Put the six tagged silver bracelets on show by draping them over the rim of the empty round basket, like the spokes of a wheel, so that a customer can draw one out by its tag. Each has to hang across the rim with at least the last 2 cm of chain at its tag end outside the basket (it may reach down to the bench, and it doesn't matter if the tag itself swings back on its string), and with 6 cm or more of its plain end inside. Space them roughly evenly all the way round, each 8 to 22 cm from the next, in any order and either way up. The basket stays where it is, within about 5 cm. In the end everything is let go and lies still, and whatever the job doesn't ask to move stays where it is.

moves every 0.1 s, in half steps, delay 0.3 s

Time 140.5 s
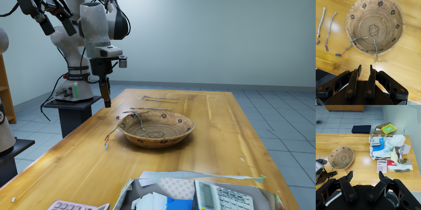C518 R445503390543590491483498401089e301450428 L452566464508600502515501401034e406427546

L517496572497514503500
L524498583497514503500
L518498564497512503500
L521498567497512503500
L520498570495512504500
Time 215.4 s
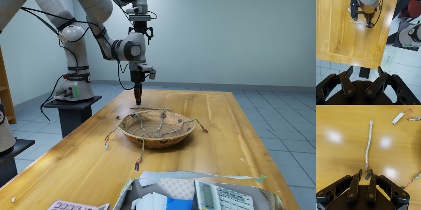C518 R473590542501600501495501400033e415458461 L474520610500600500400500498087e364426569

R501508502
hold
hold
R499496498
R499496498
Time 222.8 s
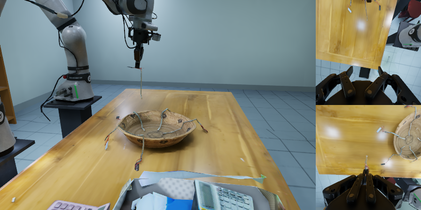C518 R472541540486599499489498401007e406443452 L474520610500600500400500498087e364426569

hold
hold
hold
hold
hold
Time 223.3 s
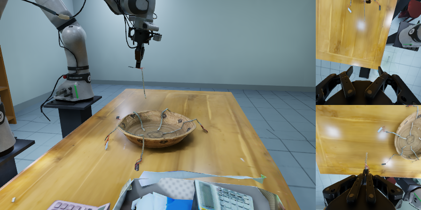C518 R473541541485599500489498401007e407444452 L474520610500600500400500498087e364426569

R507498481499488498493
R511494464500478497493
R519486439500466497493
R523480419500458497493
R523474404499452496493
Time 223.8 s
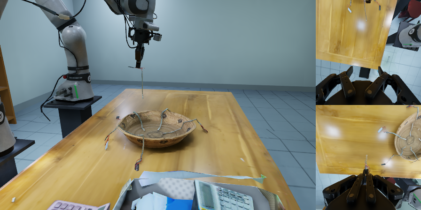C518 R473541540485599499493498400007e407444451 L474520610500600500400500498087e364426569

R519472396499448496493
R512472395499446496493
R509472394499444496493
R509474394499444496493
R509474394499444496493
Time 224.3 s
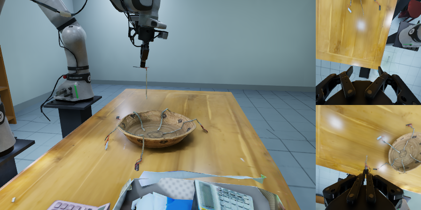C518 R480537526486599496522500403007e407441446 L474520610500600500400500498087e364426569

R509476394497446497493
R509476394497446497493
R510480396499444498493
R512482397499444498493
R512484397499444498493
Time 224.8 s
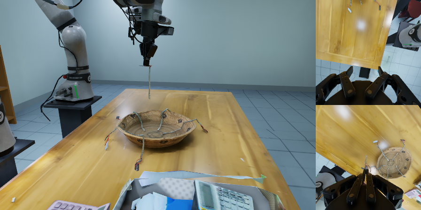C518 R486533509489599493554500416007e404437440 L474520610500600500400500498087e364426569

R512486397497444497493
R510490399499446496493
R511492400499446496493
R515498405500444494493
R518504408502444493493
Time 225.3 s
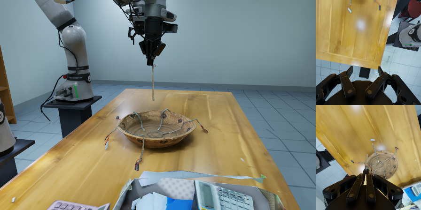C518 R490531491490599489580501440007e401433434 L474520610500600500400500498087e364426569

R519514412502444493493
R517522416501444492493
R519530421501444492493
R516534423501444492493
R515538426502446493493
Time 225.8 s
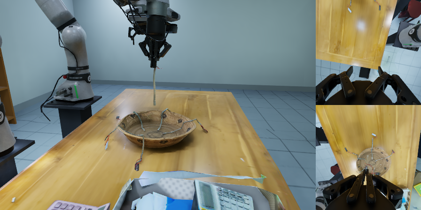C518 R495532475493599487596503471007e398431430 L474520610500600500400500498087e364426569

R515542429502446493493
R516546430502444493493
R515550432501444492493
R519552430501444492493
R524554429502444493493
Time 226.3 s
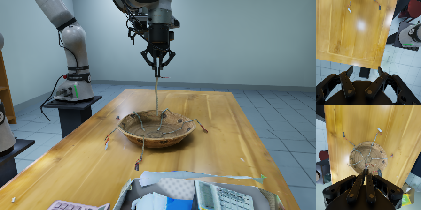C518 R498541463498599486600503506007e397430427 L474520610500600500400500498087e364426569

R531554428503448495493
R541554428506452495493
R540548442507460496493
R548546443509466498493
R554544443509468498493
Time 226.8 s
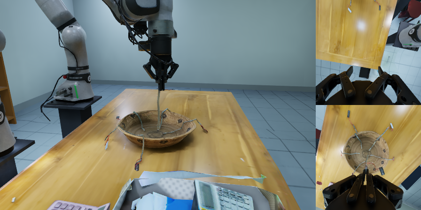C518 R503550450502599487592503539007e399431424 L474520610500600500400500498087e364426569

R562542441510468499493
R553536457509478498493
R558538457510482499493
R564538458513482500493
R570540453514482501493
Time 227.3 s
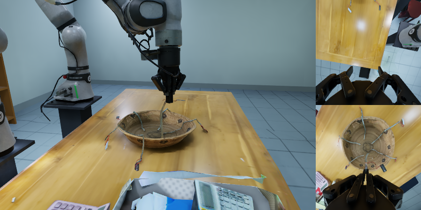C518 R510558438502600491582503557008e406435419 L474520610500600500400500498087e364426569

R574544444515486503493
R575548440517490504493
R570546447515492505493
R564550452517496507493
R557550462514498507493
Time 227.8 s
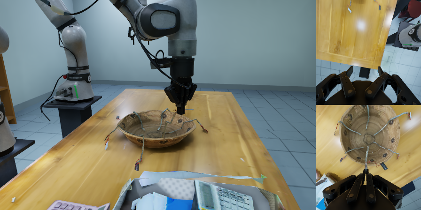C518 R520565428500600497576502565008e415442413 L474520610500600500400500498087e364426569

R550548470512500505493
R538536480508500503493
R531534489507500502493
R522530494
R516528497
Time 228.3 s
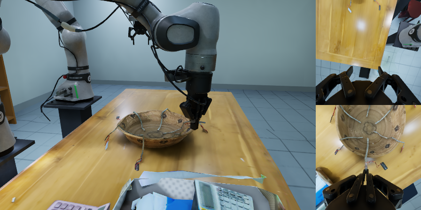C518 R528573419496600503574501567008e423451408 L474520610500600500400500498087e364426569

R513526497
R512522495
R513520494
R512516495
R510516496502502499526
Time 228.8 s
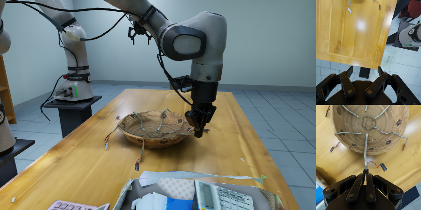C518 R530579418495600504574501567008e427456406 L474520610500600500400500498087e364426569

R510518496502502499526
R509514498502500499525
R509510498500500497516
R507506499500500497507
R506502498
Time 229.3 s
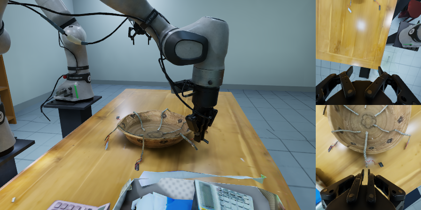C518 R531581417494600505574501567025e428458406 L474520610500600500400500498087e364426569

R506502498
R506502498
R506502500
R505500503
R505500503
hold
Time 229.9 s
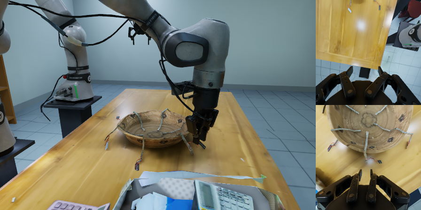C518 R531582417494600505574501567033e429459406 L474520610500600500400500498087e364426569

hold
hold
hold
R497474500
R497448500
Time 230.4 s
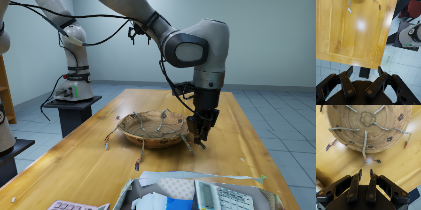C518 R532582417496600505574500567033e428458407 L474520610500600500400500498087e364426569

R497408500501500502500
R492374499504500505500
R487352500508500509513
R484344500513500512513
R483344499519500516526
R486350496523500517517
R490356495527498519532
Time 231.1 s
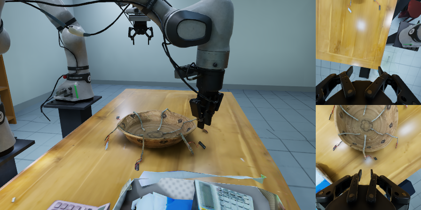C518 R534562417496600508575498567044e425453407 L474520610500600500400500498087e364426569

R495360494530498522526
R499378496528498520528
R505398496527500519519
R507442496520500514511
R507478496513500509500
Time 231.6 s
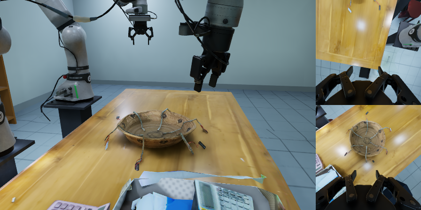C518 R532534416486597522574496567079e423451405 L474520610500600500400500498087e364426569

R505500496508500506500
R499504498505500506500
R496500498505500506500
R492496497504500507500
R495496494
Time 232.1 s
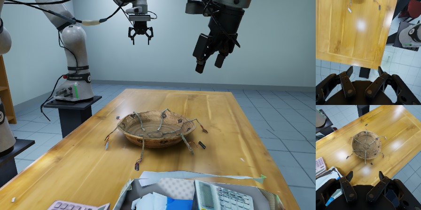C518 R534527417483594528574494567089e427457403 L474520610500600500400500498087e364426569

R498500494
R500502494
R500504497
hold
hold
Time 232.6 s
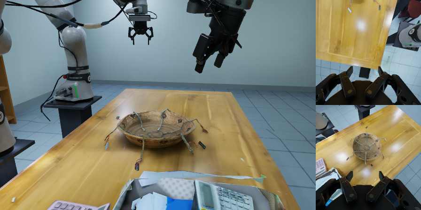C518 R533527416480593531574494567089e428459402 L474520610500600500400500498087e364426569

hold
hold
hold
hold
hold
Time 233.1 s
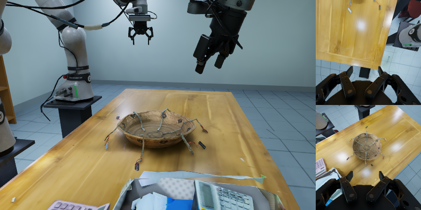C518 R533527416480593530574495567089e429460402 L474520610500600500400500498087e364426569

hold
hold
hold
hold
hold
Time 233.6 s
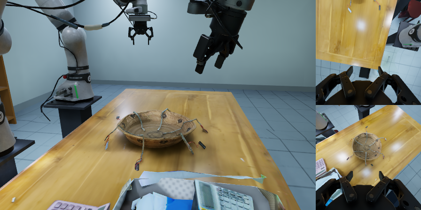C518 R533527416480593530575495566089e429460402 L474520610500600500400500498087e364426569

hold
hold
hold
hold
hold
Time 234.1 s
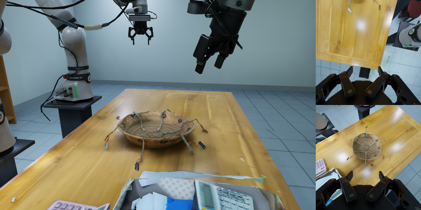C518 R533527416479593530575495566089e429460402 L474520610500600500400500498087e364426569

done
